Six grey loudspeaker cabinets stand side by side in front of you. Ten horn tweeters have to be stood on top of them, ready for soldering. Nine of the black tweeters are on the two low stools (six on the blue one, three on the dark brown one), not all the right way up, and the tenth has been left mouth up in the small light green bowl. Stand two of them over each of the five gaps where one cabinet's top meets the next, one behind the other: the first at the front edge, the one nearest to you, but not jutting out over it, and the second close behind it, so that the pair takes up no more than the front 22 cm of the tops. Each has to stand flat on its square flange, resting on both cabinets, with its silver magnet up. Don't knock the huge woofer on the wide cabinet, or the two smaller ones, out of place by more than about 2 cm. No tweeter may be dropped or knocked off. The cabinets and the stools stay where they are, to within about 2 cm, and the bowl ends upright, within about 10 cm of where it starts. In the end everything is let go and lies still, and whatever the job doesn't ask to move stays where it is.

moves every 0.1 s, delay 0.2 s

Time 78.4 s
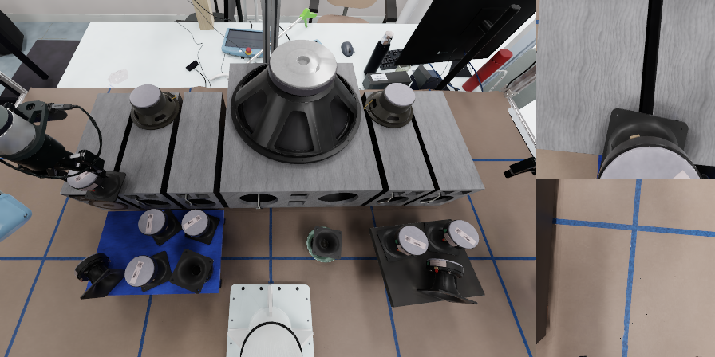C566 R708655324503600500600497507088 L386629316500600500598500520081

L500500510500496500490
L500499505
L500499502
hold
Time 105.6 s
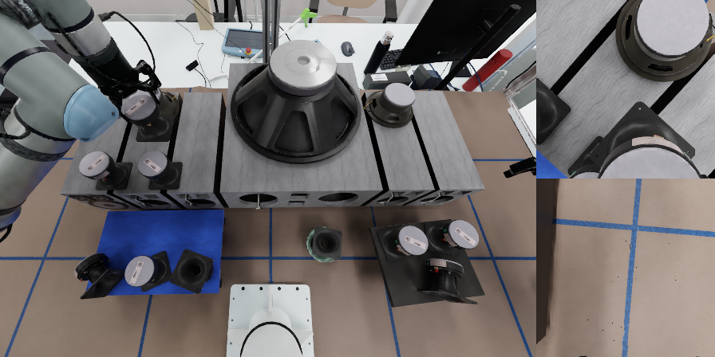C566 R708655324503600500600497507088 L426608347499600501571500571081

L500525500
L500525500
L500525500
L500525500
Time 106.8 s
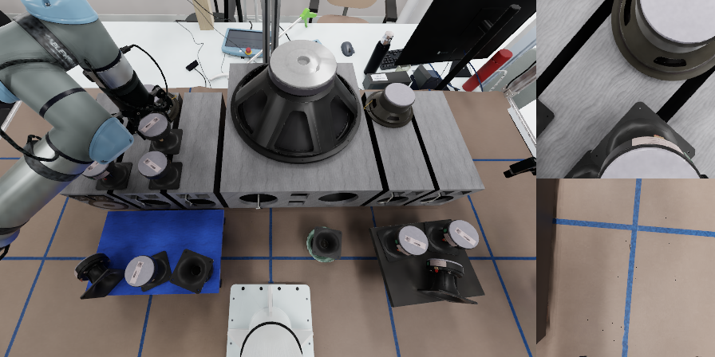C566 R708655324503600500600497507088 L426624347499600501571500571081

L500521500
L500517500
L500513500
L500510500
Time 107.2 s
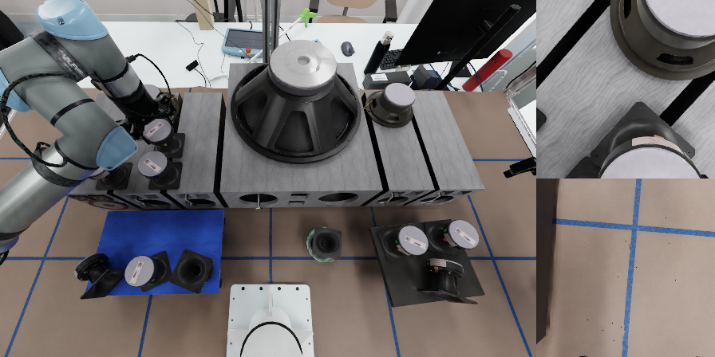C566 R708655324503600500600497507088 L426631346499600501570500571081

L500507500
L499506500
L499504500500500500514
L499503501500500500507
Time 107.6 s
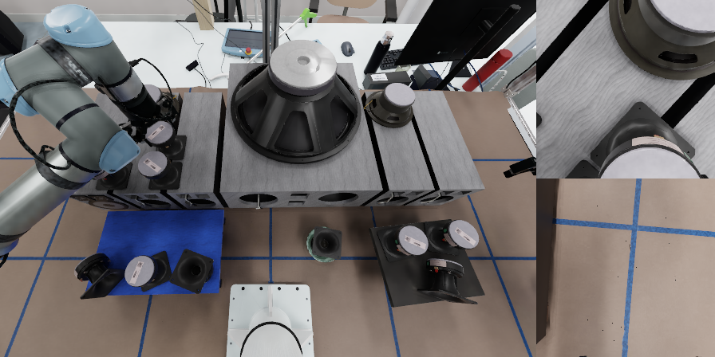C566 R708655324503600500600497507088 L426633346500600501570500571081

L499502501500500500507
L500501501500500500507
hold
hold
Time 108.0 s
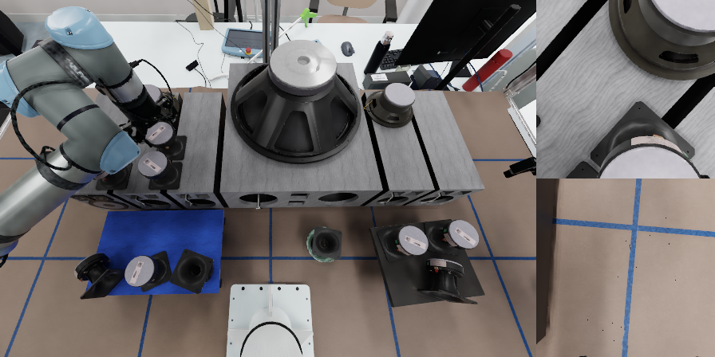C566 R708655324503600500600497507088 L426633346500600501570500571085

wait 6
L500477499
L500455499
L499443492500508500500
L498439484500516500500
L497441473500524500500
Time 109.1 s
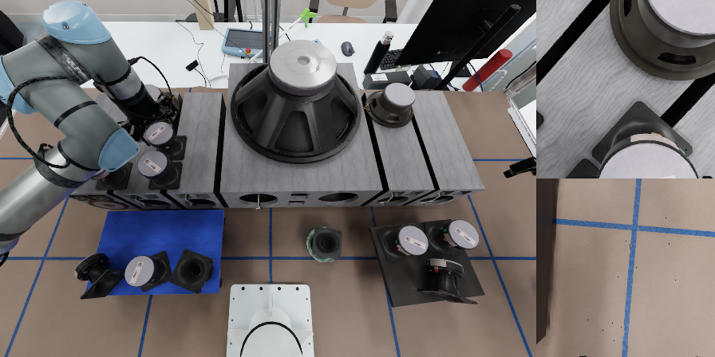C566 R708655324503600500600497507088 L426630346499600500570500571087

L496444464500529500500
L496445455500532499500
L495446449500533499500
L495447443500534500500
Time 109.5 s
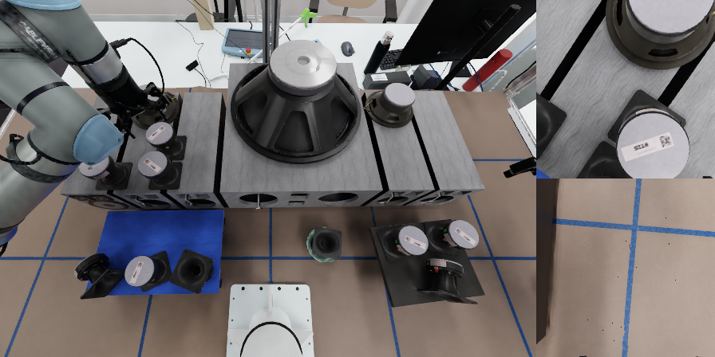C566 R708655324503600500600497507088 L425614340499600501583500555087

L494447439500534500500
L495460452500526500500
L496473466500517500500
L497484481500510500500
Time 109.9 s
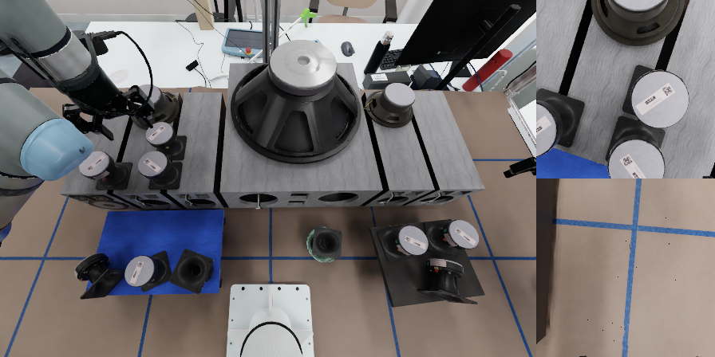C566 R708655324503600500600497507088 L424601326500600500595500530087

L498492490500505500500
L499496495
L499498498
hold
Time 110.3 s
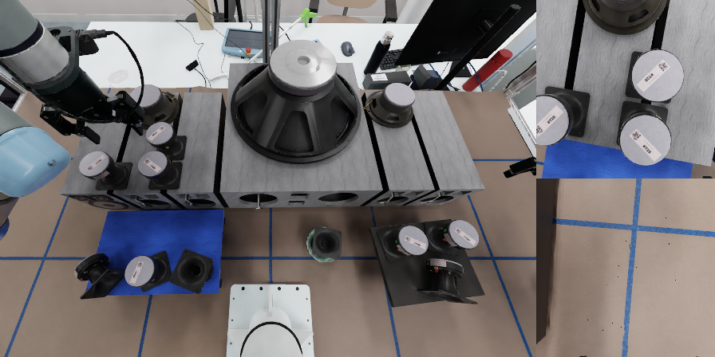C566 R708655324503600500600497507088 L423598322500600500597500522087

hold
hold
hold
hold
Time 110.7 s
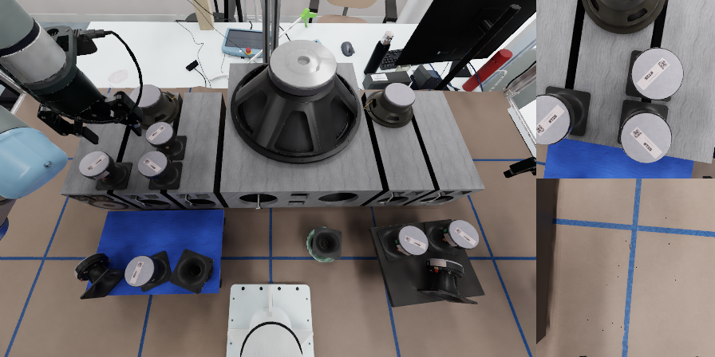C566 R708655324503600500600497507088 L423597322500600501598500522087

L500506499
L500520493499501501500
L499541483499503503500
L498565469498507505500
L496586453498509506500
L495601436498512506500
L493608420499514506500
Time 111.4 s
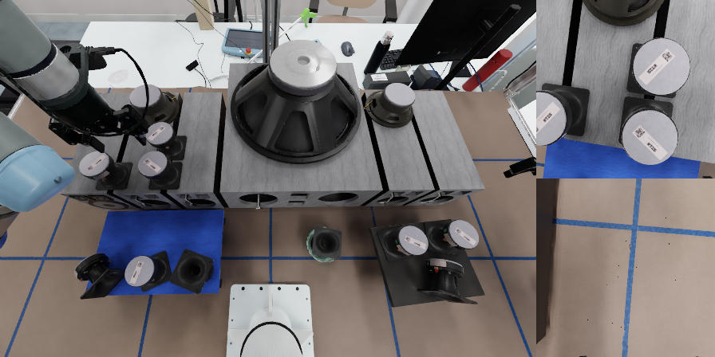C566 R708655324503600500600497507088 L423606318498600500598502519087

L495584434499511504500
L494580424500512503500
L493573415500512501500
L491568403501513499500
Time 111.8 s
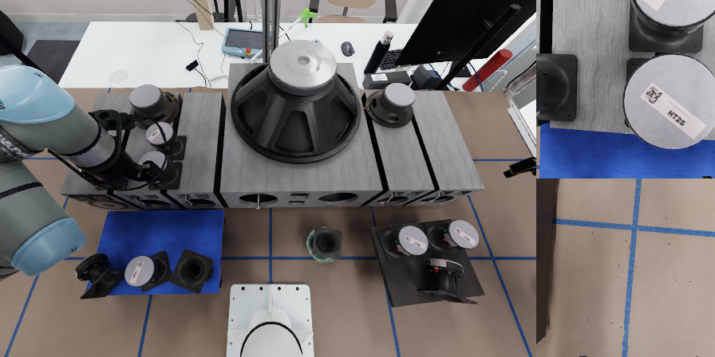C566 R708655324503600500600497507088 L421630302493600499599507509087

L490559396501513497500
L490546397500512496500
L491531404500511494500
L493518417500509494500
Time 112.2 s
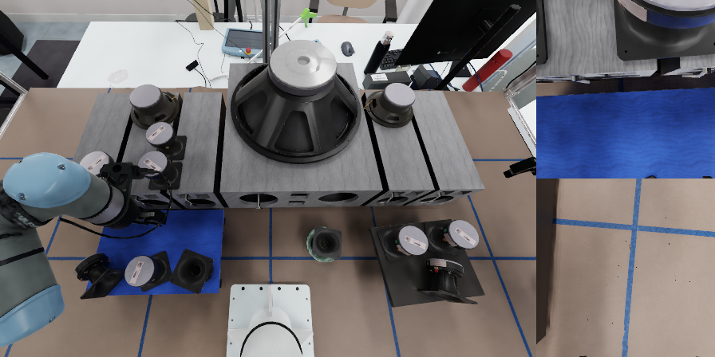C566 R708655324503600500600497507088 L419648278493600500600507498087

L495509432499507494500
L497503451499505495500
L498500469499503497500
L499499482
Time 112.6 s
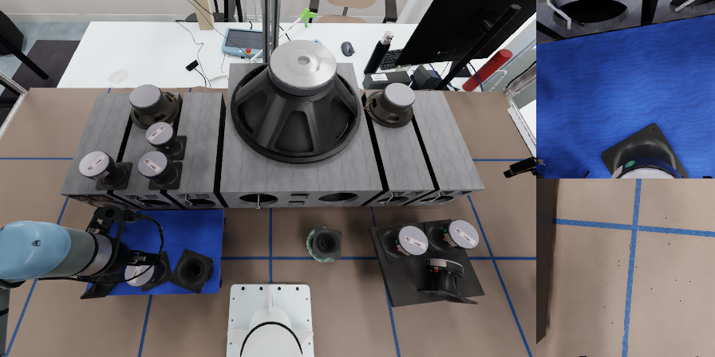C566 R708655324503600500600497507088 L417653258498600500600502490087

L499499491
L500500495
L500500497
hold
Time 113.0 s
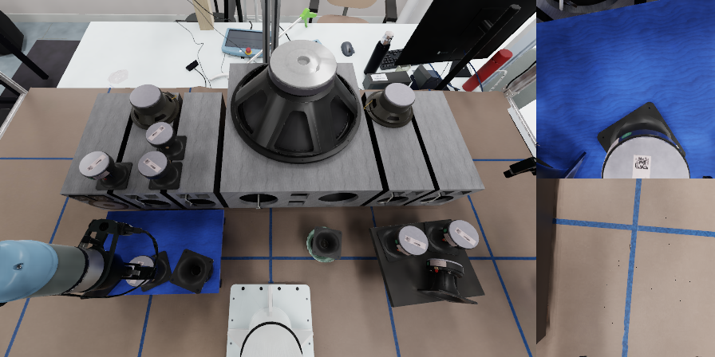C566 R708655324503600500600497507088 L417653255500600500599500489087

hold
hold
hold
hold
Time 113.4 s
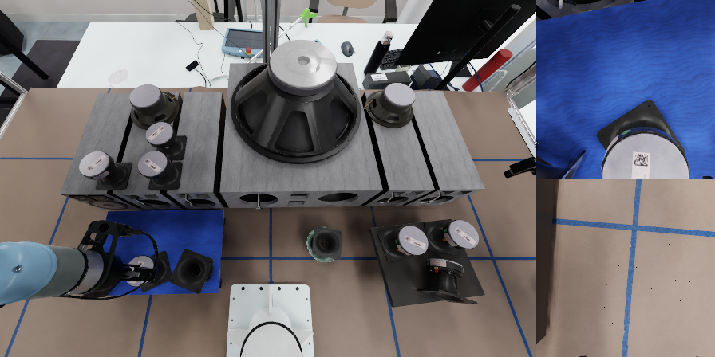C566 R708655324503600500600497507088 L417653254500600500599500489087

hold
L500503501
L499505500
L499508500
L499510500
L499512500
L499513500
L500513500
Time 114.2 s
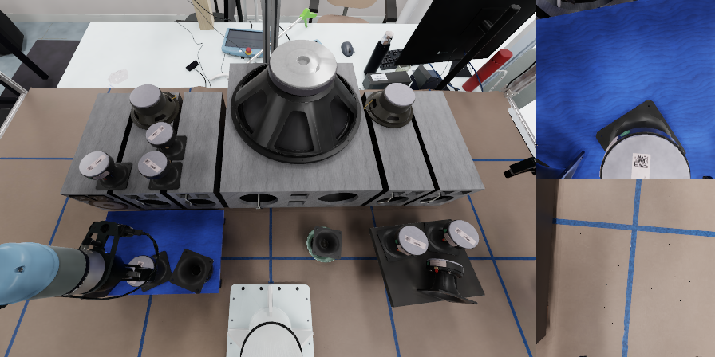C566 R708655324503600500600497507088 L417654254500600500599500489087

L500512500
L501512500
L501511500
L501511500
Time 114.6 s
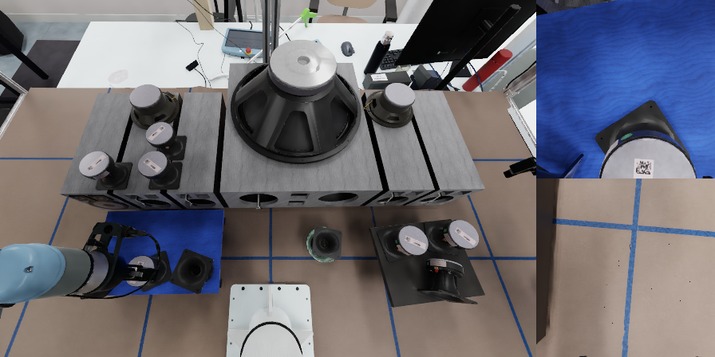C566 R708655324503600500600497507088 L416657254499600500599500489087

L500511500
L500510501
L500509501
L500507501
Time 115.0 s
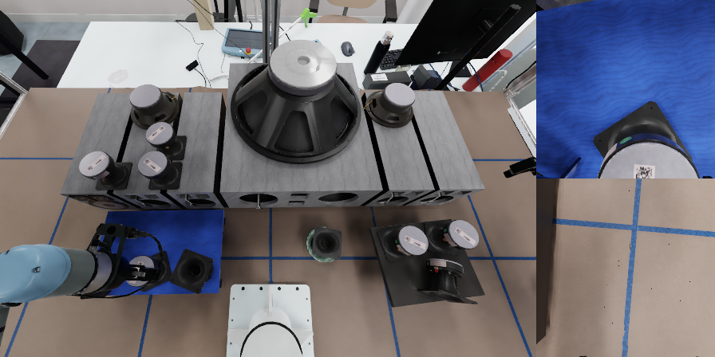C566 R708655324503600500600497507088 L416659254499600500599500489087

L501505500
L501503500500500499460
L501502500500500499460
L500502500500500500460
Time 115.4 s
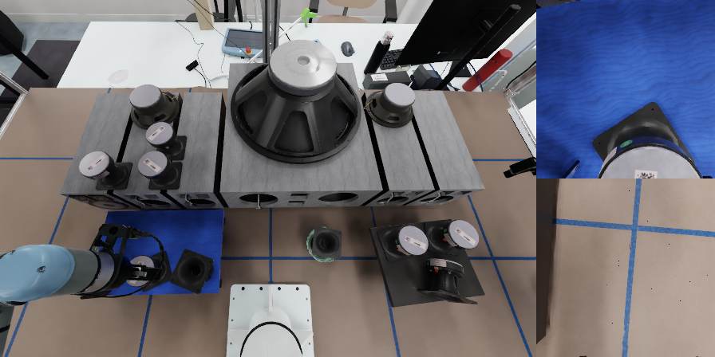C566 R708655324503600500600497507088 L416661254500600500599500489087

hold
L499502500500499500460
L499501500500499500460
L499501500500499500460
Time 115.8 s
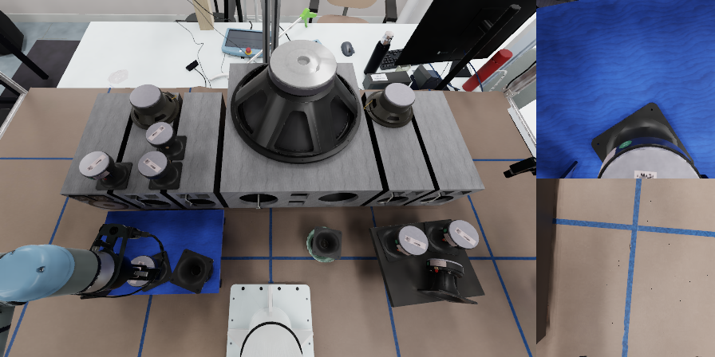C566 R708655324503600500600497507088 L417661254500600500599500489081

hold
hold
hold
hold
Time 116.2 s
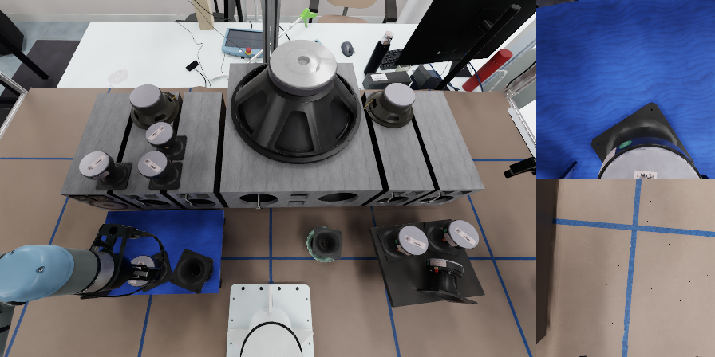C566 R708655324503600500600497507088 L417661254501600500599499490081

L497488506
L495474512
L492460521
L490449529
L488445535500492500490
L487442540500484500490
L486441545500477500490
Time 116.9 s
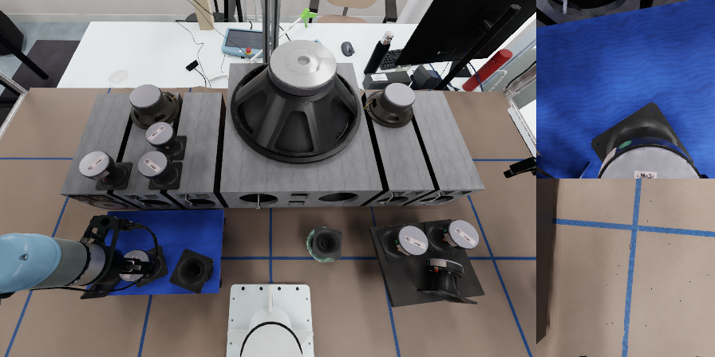C566 R708655324503600500600497507088 L415653258500600500600500490081

L484441548500471500490
L483441551500468500490
L482440553501467499490
L481440556501466499490
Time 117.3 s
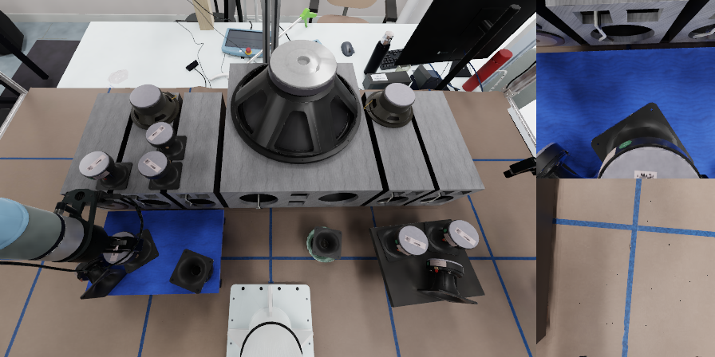C566 R708655324503600500600497507088 L411638270499600500599501510081

L481440558501466499490
L480440561500466499490
L479440563500466500490
L478440565500466500490
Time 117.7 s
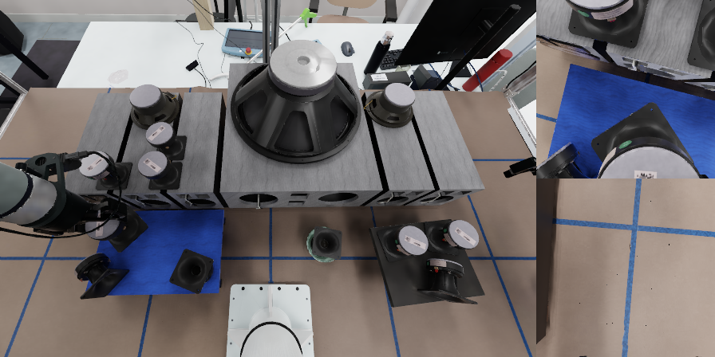C566 R708655324503600500600497507088 L406624284500600500593500537081

L477440566500466500490
L483454551500474499490
L482454552500474499490
L482453554500473499490
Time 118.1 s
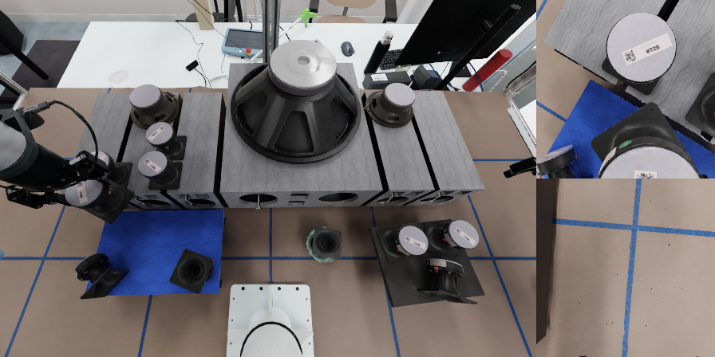C566 R708655324503600500600497507088 L402612298499600500581501559081

L485462543500479500490
L490472532500485500490
L494483519501491500490
L497490510501496500490
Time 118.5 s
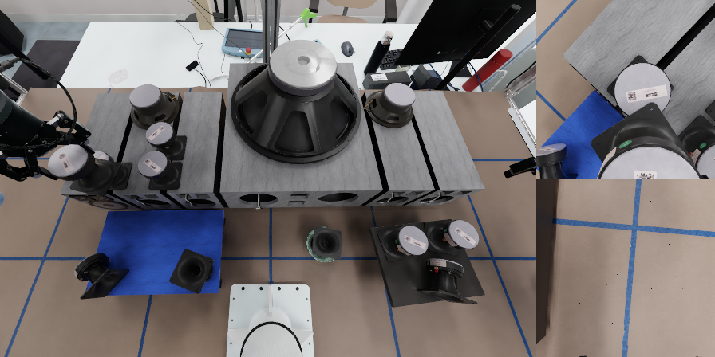C566 R708655324503600500600497507088 L397601311500600499566501576081

L499495505
L500497502
L500498501
hold
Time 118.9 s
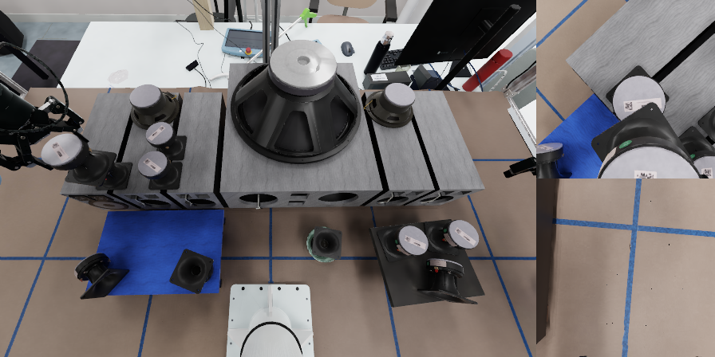C566 R708655324503600500600497507088 L397599313499600500563500578081

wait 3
L498503510500499500490
L492508535500495500490
L482514567500491500490
L471518595500487500490
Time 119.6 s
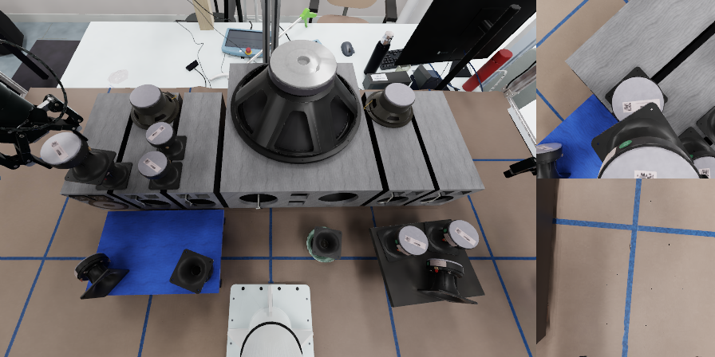C566 R708655324503600500600497507088 L397599314500600500562500578081

L463519605500486500490
L464516593500487500490
L472511566500491500490
L481506541500494500490
